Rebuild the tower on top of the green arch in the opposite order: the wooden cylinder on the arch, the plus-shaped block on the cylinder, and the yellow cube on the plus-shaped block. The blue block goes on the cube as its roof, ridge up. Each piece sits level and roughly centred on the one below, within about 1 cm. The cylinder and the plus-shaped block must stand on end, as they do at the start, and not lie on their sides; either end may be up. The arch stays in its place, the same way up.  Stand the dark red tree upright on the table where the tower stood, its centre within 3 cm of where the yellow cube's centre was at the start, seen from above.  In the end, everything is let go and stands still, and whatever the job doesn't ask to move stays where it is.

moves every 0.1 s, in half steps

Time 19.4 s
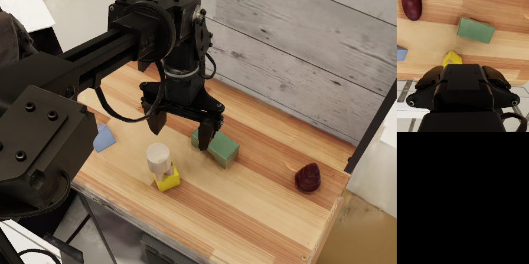C559 R494627326500598479408509538052

R483480490514488502500
R463464473528472503500
R460474463532468504500
R466496462532472504500
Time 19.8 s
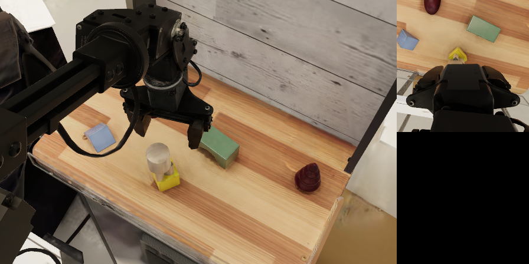C559 R489623323502600498403502524052

R477518471514484504500
R488526482498496504500
R491522491494498503500
R493514491496496502500
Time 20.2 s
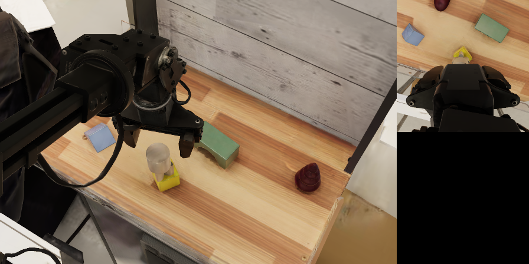C559 R487624322502600504402501520052

R491510491494496503500
R493508491494498503500
R493510491496496502500
R493508491496496502500
R493506495
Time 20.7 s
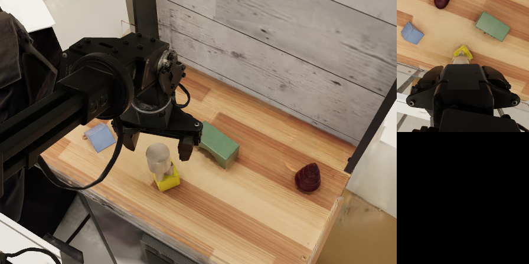C559 R487625321501600503402501520052

R496504496
R498502498
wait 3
R494514497
R490528497500498500500
R492532499500498500492
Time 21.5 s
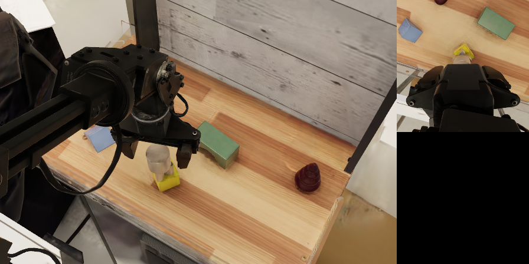C559 R486629320501600502402501519051

R496532500500500500492
R498522500500500500484
R498514500498500502484
R500506502500500500484
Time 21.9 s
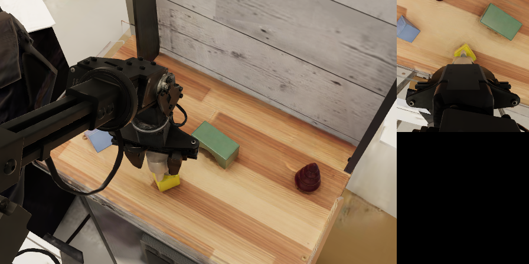C559 R486633320501600501402500519031

R500502504502500500484
R500500502502500500484
R500500502502500500484
R500500502502500500492
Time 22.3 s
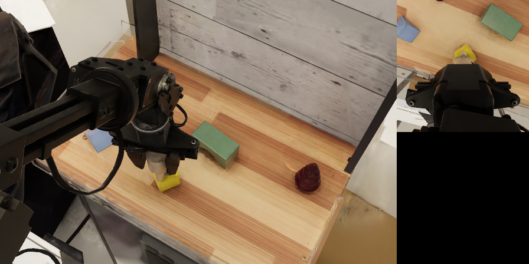C559 R486633320500600501402500518028

R501486506502500498492
R501474506504500498492
R522470519502502500490
R543472525
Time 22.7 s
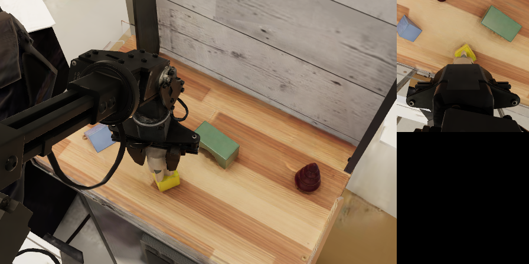C559 R487630321500600501401500516028

R569488548
R584510558502502498490
R571526549
R553528532
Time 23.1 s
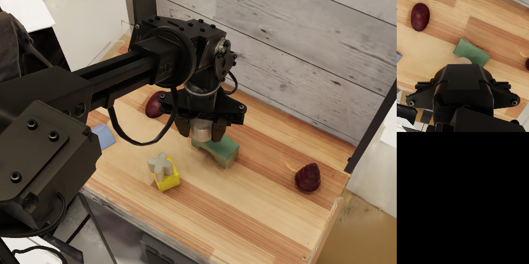C559 R500632331501600502401500516028

R527526513498500500490
R508524501498502502490
R502512498
hold
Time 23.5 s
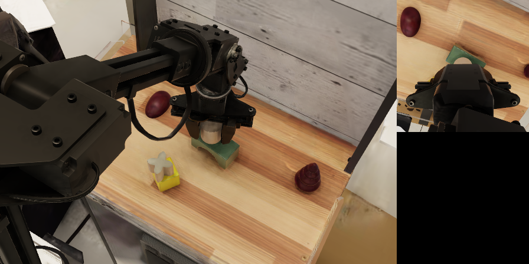C559 R502635332500600501401500516028

R504498502
R504498502
hold
R507502505
R513504508502500498490
R508512501
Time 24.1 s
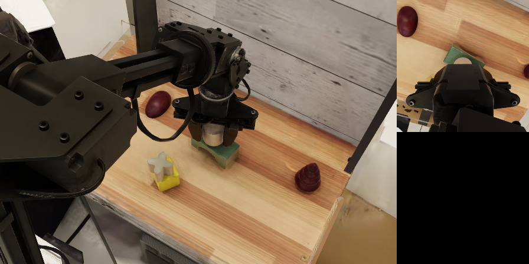C559 R503637332500600501401500517028

R500516498500500502490
R496514496
R498508498
R500504498498500500520
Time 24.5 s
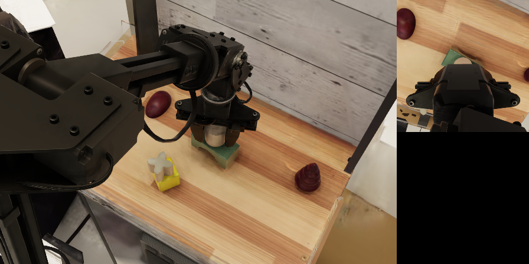C559 R504638332500600501401500516030

R500502498498500500520
R500502500500500500513
hold
hold
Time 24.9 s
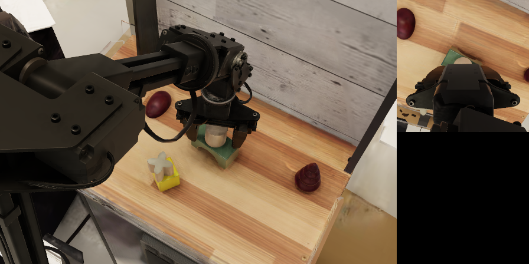C559 R504638332500600501401500516045

hold
R502466502502498498500
R502434504
R470430484500470498500
R441430471504442498500
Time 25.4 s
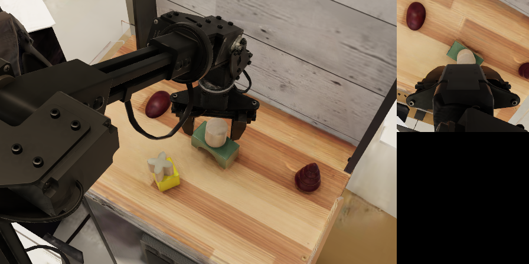C559 R501630330499600500400499504045

R428464457504428498506
R426498457506420497506
R445516467504430496500
R461520475502444498500
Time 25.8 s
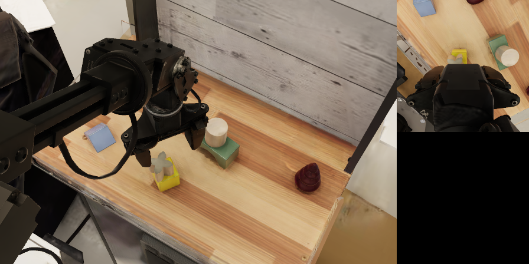C559 R489630322499600501411500454051

R479522488500470500500
R491524495498492500500
R498514498
R496506496
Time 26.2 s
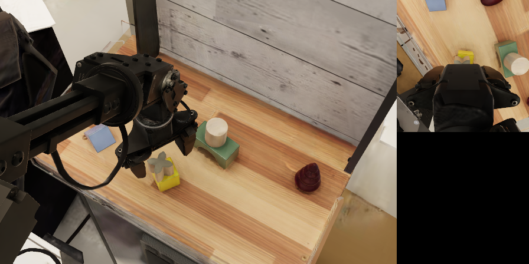C559 R487633321500600502415501447051

hold
hold
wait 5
R500512500
R500524500
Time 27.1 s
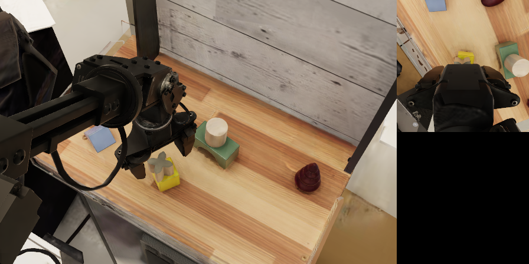C559 R487634321500600503415502447051

R498528498498498502492
R498528498498498502492
R498520498498500500484
R498512498500500500484
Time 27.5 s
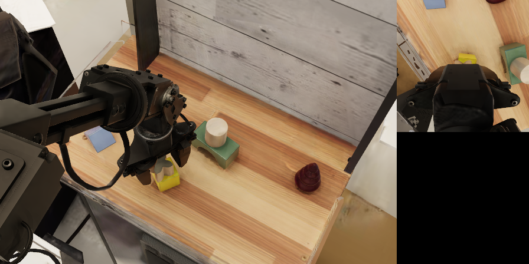C559 R487639321500600502416501446036

R500506500500500500484
R500502500500500502484
R500500498500500502484
R500500500500500500485
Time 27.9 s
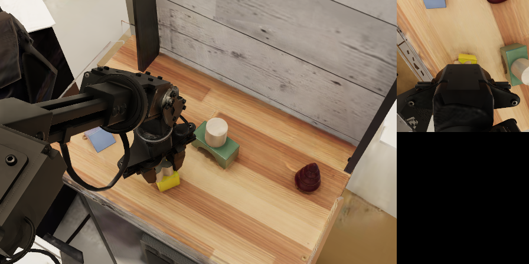C559 R487640321500600502416501446024

R500500500500500500492
R500486504502500500492
R503474508504500498492
R522454517502508498490
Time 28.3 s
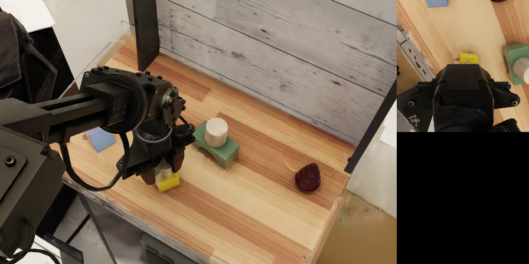C559 R486638321499600499416499446024

R541440525502516500490
R565436546504526498490
R578442553500534500490
R571464549500530500490
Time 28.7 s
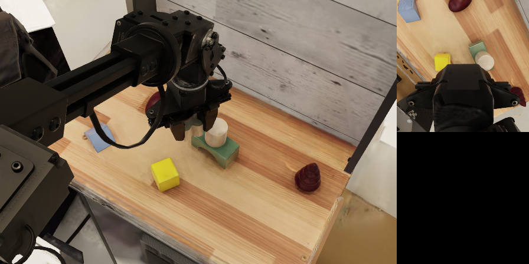C559 R498626330500600502409500459024

R558492535498526500490
R532510516498516500490
R512520503
R502512498
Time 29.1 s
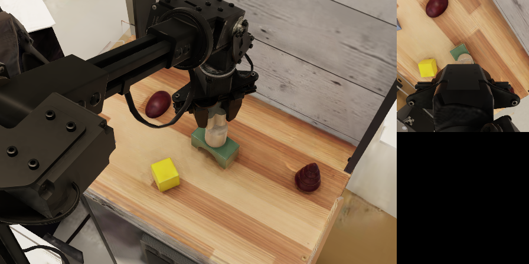C559 R503628333499600501406500467024

hold
hold
hold
R504504496
R511510495
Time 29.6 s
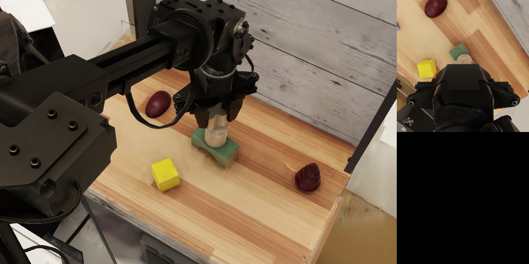C559 R504628333500600502406500467024

R506514497
R502516498
R502512500
R502508498
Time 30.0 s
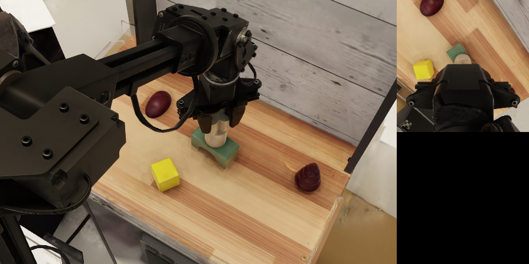C559 R504631333500600502405500468024

R500506498500500500520
R500502500500500500520
R502502498500500500513
hold
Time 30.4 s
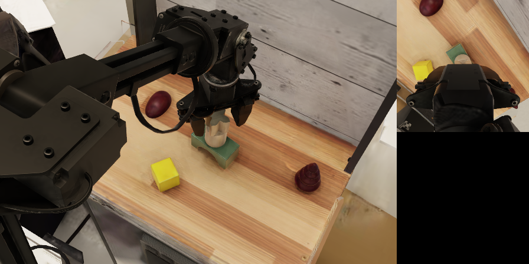C559 R504631333500600502405500468042

hold
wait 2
R492462501502498498500
R483422504504494498500
R447436474502492498500
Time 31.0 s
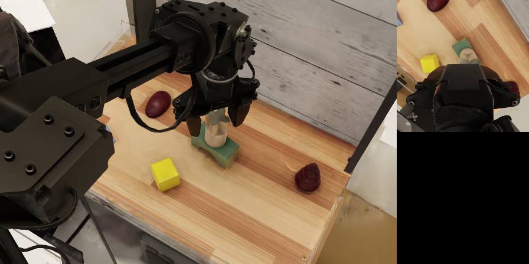C559 R502626331498600500405499468042

R419458448504494496500
R422526447498492500509
R442576465498488500510
R464580478498490500506
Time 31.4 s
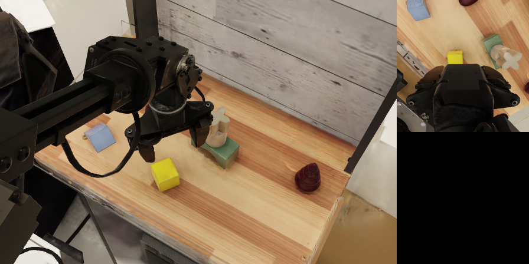C559 R490631323500600503407501462051

R480568486496492500500
R491544493
R495526495
R498512498
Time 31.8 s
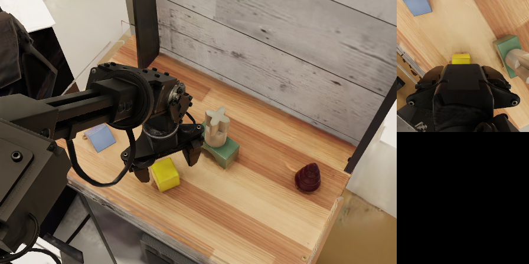C559 R488639322500600502408501460051

R498504500
hold
hold
R496514500
R492524503
